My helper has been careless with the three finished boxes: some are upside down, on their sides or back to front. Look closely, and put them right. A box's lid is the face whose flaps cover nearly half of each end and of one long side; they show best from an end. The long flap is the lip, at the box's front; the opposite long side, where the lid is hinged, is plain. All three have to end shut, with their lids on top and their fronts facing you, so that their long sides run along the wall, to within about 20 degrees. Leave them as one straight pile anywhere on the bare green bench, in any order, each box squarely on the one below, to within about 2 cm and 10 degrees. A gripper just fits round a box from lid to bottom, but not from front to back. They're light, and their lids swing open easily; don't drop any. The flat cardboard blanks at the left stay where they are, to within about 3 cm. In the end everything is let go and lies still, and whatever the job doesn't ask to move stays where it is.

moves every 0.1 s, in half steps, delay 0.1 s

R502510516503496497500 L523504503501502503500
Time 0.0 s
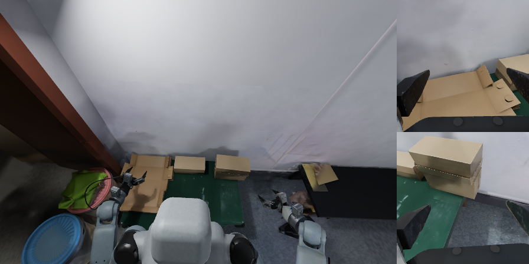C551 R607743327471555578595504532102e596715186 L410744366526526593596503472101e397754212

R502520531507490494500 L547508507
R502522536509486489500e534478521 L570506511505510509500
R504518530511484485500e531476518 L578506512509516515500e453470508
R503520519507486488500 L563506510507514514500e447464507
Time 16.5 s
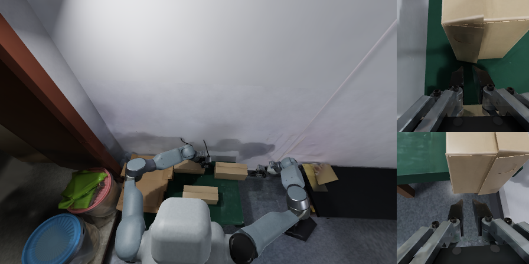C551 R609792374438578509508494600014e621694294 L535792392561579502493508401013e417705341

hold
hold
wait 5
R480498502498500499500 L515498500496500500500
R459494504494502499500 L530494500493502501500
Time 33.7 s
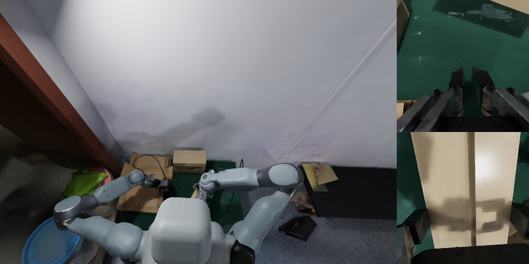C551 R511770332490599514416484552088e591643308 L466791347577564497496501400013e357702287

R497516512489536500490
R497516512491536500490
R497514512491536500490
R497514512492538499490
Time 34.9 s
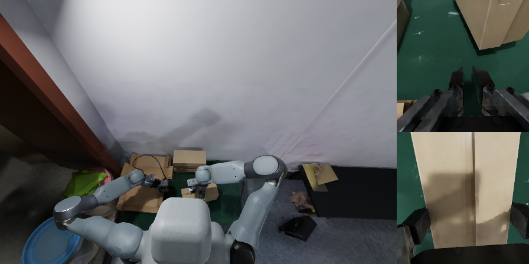C551 R510780336496600500484499599088e578646318 L466791347577564497496501400013e357702287

R506520511499536497490e452476505
R506512511501520498490e457472499
R506508511503506497490
R502510510503504499490
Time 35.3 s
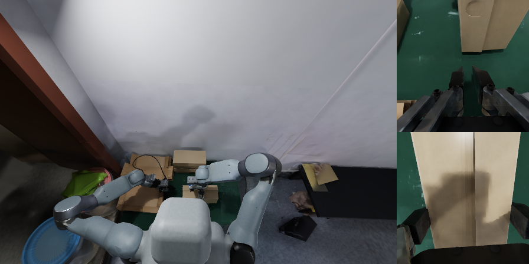C551 R510783337498600500501500600088e571642319 L466791347577564497496501400013e357702287

R502512505e463482499
R501512503500504500490e451474498
R507508509
R504508511503504499490
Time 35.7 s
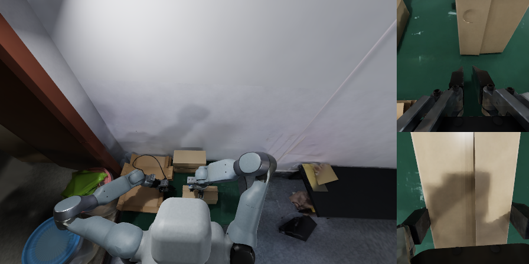C551 R510786337498600500503500600088e565639319 L466791347577564497496501400013e357702287

R501508507e476492500
R498508504e470488500
R502502505
R502500505
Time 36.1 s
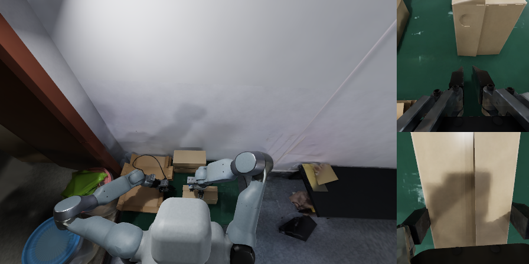C551 R510787337498600500505500600088e562638319 L466791347577564497496501400013e357702287

R502500505
R502500505
R502500505
R502500505
R502500505
R502500505
R502500505
R502500505
R502500505
R502500505
R502500505
R502500505502502501514 L502500501
R502500505502502501513 L504500500
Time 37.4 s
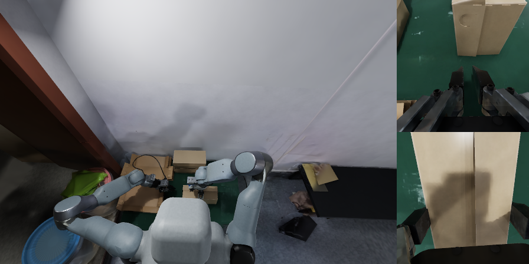C551 R510787337498600500505500600090e561637318 L466791347577564497496501400013e357702287

R502478505500500500511 L504500500
R501454503e498464469 L506500501
R514438504e511450450 L506502501
R528436501 L507500499
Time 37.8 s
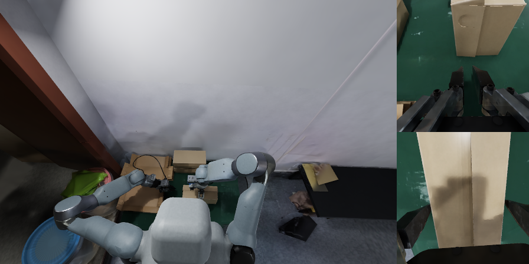C551 R511780337498600499505501600100e565633313 L467791347577564497496501400013e357702287

R546448498503500512486 L507500499
R558458497504500526486 L507502499
R555472489499502522489 L507502499
R556478487500502524462e585498430 L507502499
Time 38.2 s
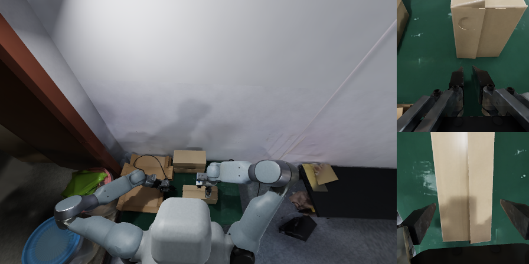C551 R522771336483599501503500600082e582629298 L468791346577564497496501400013e357702287

R561480490502500531465e603512418 L508502497
R552486490499504522475 L505502498
R550494491500504524461 L505502498
R558494488502500531468 L507502499
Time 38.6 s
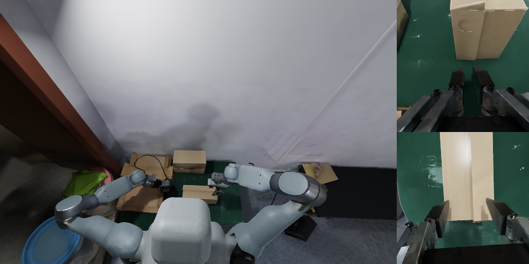C551 R531768335467594501502499600044e597632287 L469791346577564497496501400013e357702288

R552498492500504524477 L507502499
R549508497501504522485 L508502497
R556520492502502529491 L506502496
R548520495499504523494e561562455 L505502498
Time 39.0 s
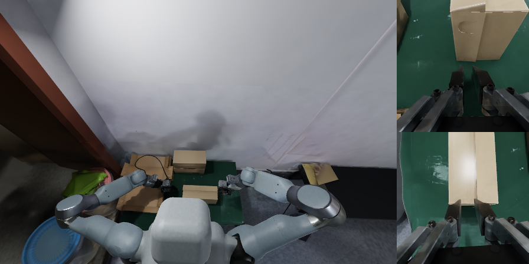C551 R544771331448585501502500600015e613644275 L470791346577564497496501400013e358702288

R536534498499504523500e556574472 L505502498
R529546499502502529500 L505502498
R526546491499506523500 L505502498
R513542495498504519500 L504502500
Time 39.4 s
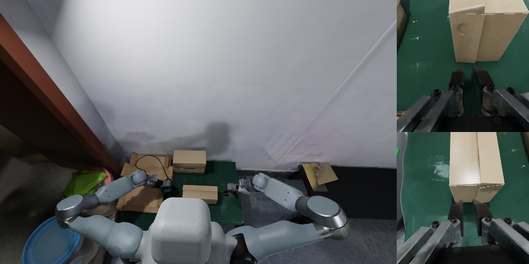C551 R549778331434575503504500600014e622658271 L471791346577564497496501400013e358703288

R503542499500502520500 L504502500
R503542497499502517500
R503534499498502514500
R502518501499502508500
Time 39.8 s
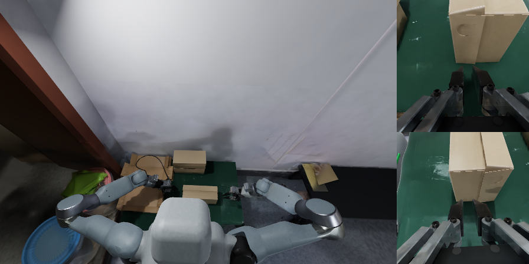C551 R549785330426568503504500600014e625666272 L471791346577564497496501400013e358703289

R502516501 L503502499
R497514503501500503500
R497516501500500504500e506524501
R497514501e508522497 L503500499
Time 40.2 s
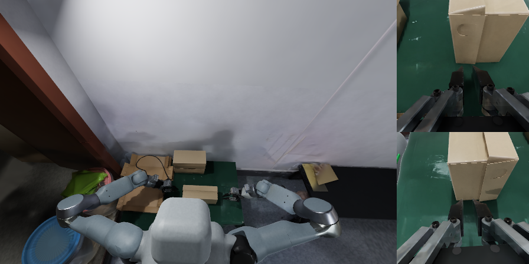C551 R549788330425566502504501600014e626670274 L471791346577564497496501400013e358703289

R497510501
R497510503501502503500
R498510504
R499510502
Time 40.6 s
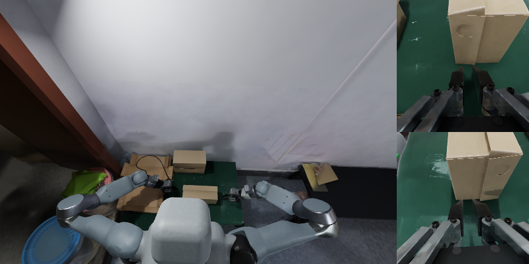C551 R548790330424565503504501600014e626672274 L472791346577564497496501400013e358703289

R499506502
hold
Re505510493
R498500504e505510493
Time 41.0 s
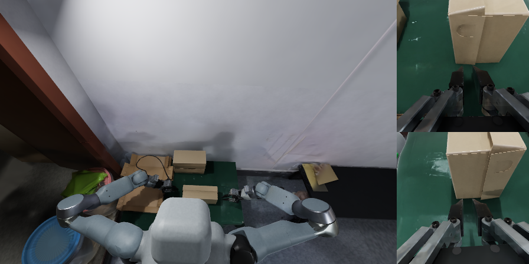C551 R548791330424565503504500600014e627673275 L472791346577564497496501400013e358703289

hold
hold
hold
R480500502 L522502499
R461500500 L542502499
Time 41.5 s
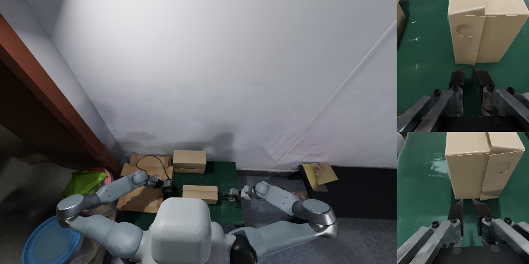C551 R546791331424565504505500600014e627673275 L474792346576564498496501400013e359703291

R454498495 L544498493
R460498496 L535498495
R469496497 L526496490500504500500
R474492495499498502500 L522492484
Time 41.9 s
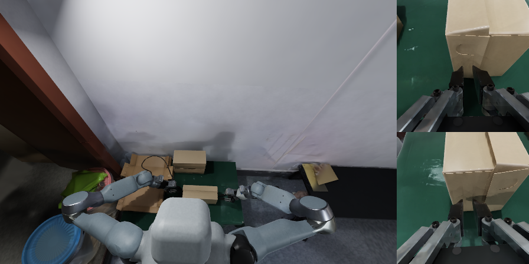C551 R540791330424565504505500600014e626673277 L480792345576565497495500400013e360704293

R482472496 L513472490
R483452499 L512450492
R481424509511498505500e518502429 L508420501509504495500
R478408516520498504500e523516401 L507400505518504495500
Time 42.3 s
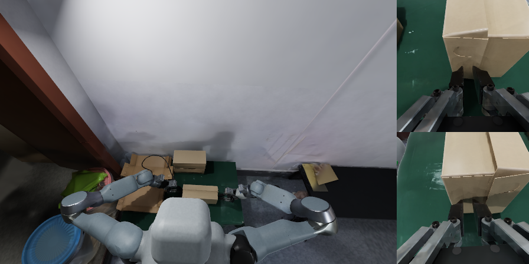C551 R540785330425566504504500600014e627673271 L480785345576565498496502400013e359703291

R473412521531500503500 L503404508528504495500e479486447
R473420523539498502500 L500414509537504496500e479488443
R470426524538498503500 L499422508537502494500
R471430527538498503500 L500424511537504494500
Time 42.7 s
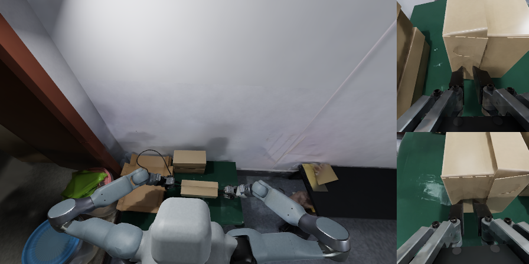C551 R537771335426564519505476597014e629673256 L477769350576563514497525403013e355699281

R472438525539498502500 L500426511537504496500
R472440525539498502500 L499428513537504496500
R470442528536498503500 L497432516537506496500
R469444532536496503500 L498434521537504496500
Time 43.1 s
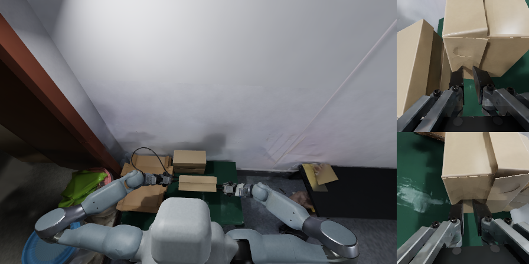C551 R534760343427557538504448585014e628668252 L474754356577556532497553415013e352695270

R467446536538496503500 L496438524537504496500
R467448540538498503500 L494442524537504496500
R466452542538498503500 L494448528537504496500
R467454547538498503500 L494450530537504496500
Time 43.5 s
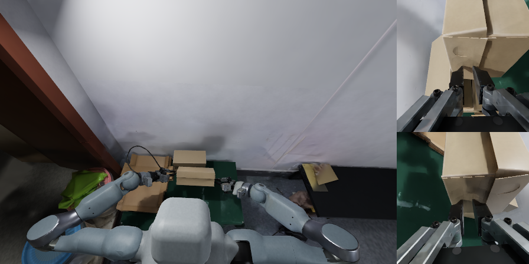C551 R531753351427547550503429571014e629673250 L471745363577546544497571430013e352694265

R465454550538498503500 L492456534537504496500
R467456551538496503500 L493462536537504496500
R468460554538496503500 L493470536534504497500
R469464556538498503500 L495474537534504497500
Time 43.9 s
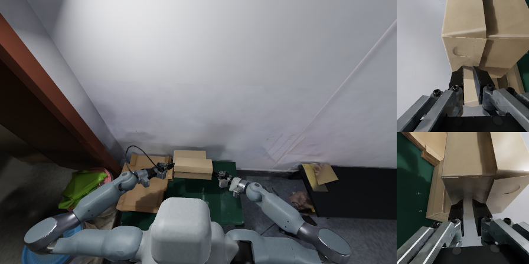C551 R527747363427533560501413549013e630694249 L467736373578531555498588453013e352694264

R472468560537498505500 L496480540534504497500
R475470563537498505500 L498486540534504497500
R474478565538498503500 L498496540534504497500
R472484564538498503500 L497502542534504497500
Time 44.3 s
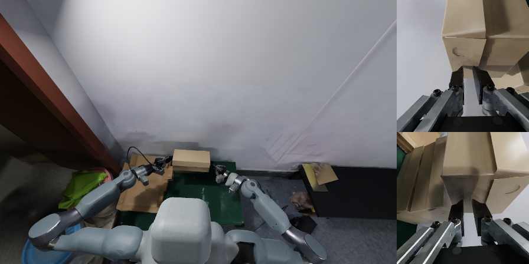C551 R523744379427514567500402521013e624727251 L463731385578512562500598482013e352696270

R474498561533496504500 L497518542529504498500
R477508553529496504500e446592533 L499526537525506498500
R480508541523496503500e453570528 L503528528518506499500e511538535
R482512527512498503500 L505530519509504500500e509536524
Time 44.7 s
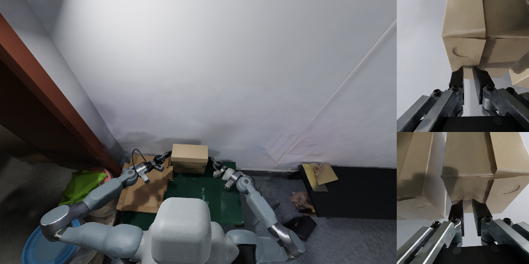C551 R521747389427502568500400504013e616742256 L461734393578501563500600499013e354700276

R484512517506496502500 L508528512
R484514511504496502500 L509528508502504501500
R485508509 L511520505
R485506504503496503500 L510518502
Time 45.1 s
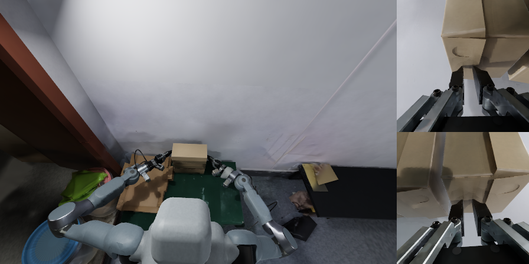C551 R521751393427501569500400501013e613747259 L461738397578499563500600501013e355704280

R485500500503496503500 L510512498
R486500498 L511512496
R486500498 L511512494
R486502498 L511514494
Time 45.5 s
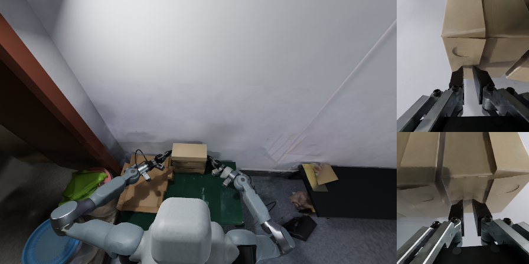C551 R521753395427500569501400501013e611749260 L460740398578499563500600502013e356705282

R486500496 L511514494
R486500496 L511514494
R486498496 L511510494
R485494494 L512506492
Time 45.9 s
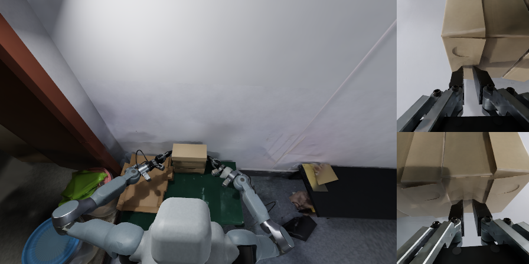C551 R521754395427499569501400500013e611749261 L460742398578499563500600501013e356706282

R485494494 L513504490
R485494494 L513504490
R485494494 L513504490
R485494494 L513504490
R485494494 L513504490
R485494494 L513504490
R486494492 L513504490
R486494492 L513504490
R485494494 L513504490
R485494494 L513504490
R486494492 L513504490
R486494492 L513504490
R495498496 L502502494
R507504499503496499500 L492500499
R527498499501498498513 L471496501501502503512
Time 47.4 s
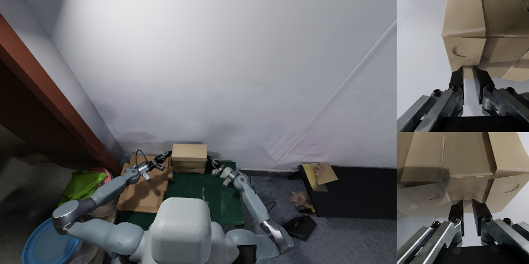C551 R521754395426498567502400499013e611748260 L460742398579499561501600501013e356705282

R544492499501500498513 L453490503501500503512
R561474500501500498540 L435474509502498501540
R566464498500500500540 L431460509502498501540
R563460501501502498540 L432458510502498501540
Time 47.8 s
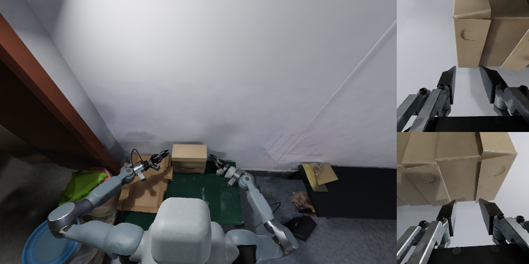C551 R532750394426499567501400500052e615743259 L451738398580499561500600501051e354703278

R555468500501500498540e532452492 L440462509502500501540
R529482498501500498537e520466498 L465480506501500503537
R511494500501500498524 L482492505501498503524
R498498499500500500511 L496498500500500500510
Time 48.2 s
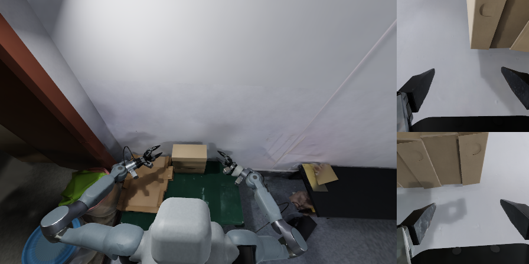C551 R539746394426499567500400500098e619737258 L443734399579499561500600502098e353700275

hold
hold
hold
hold
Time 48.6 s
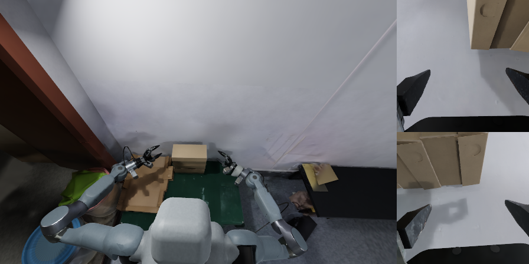C551 R538746394426499567501400500100e619737258 L443734398580499561500600501100e353700275

hold
hold
hold
hold
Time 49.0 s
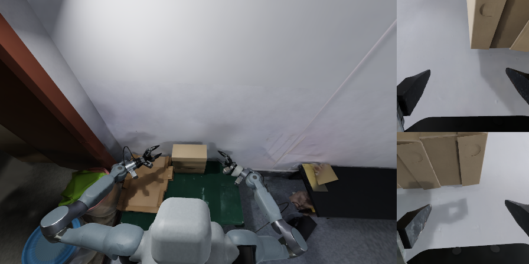C551 R538746394426499567501400500100e619737258 L443734398580499561500600501100e353700274

hold
hold
hold
hold
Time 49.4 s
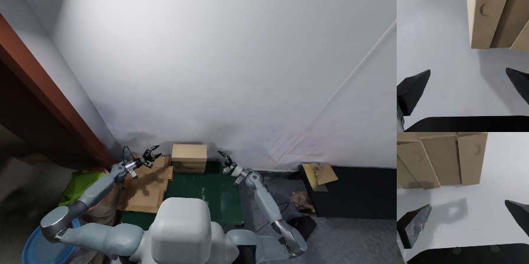C551 R538746394426499567501400500100e620737258 L443734398580499561500600501100e353700274

hold
hold
hold
hold
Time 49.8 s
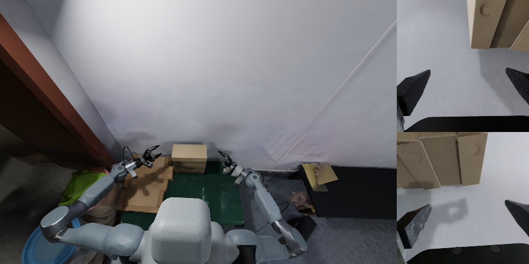C551 R538746394426499567501400500100e620737258 L443734398580499561500600501100e353700274

done
